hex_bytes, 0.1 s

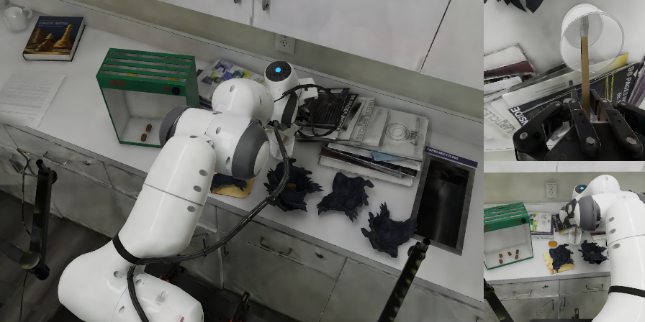R 178 1107 995, 25 92 32, -81 1 59, 24. Camera 1227, 0 80 60, 100 0 0

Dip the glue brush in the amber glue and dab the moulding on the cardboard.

8007FF7FB7F97FD7F7FED
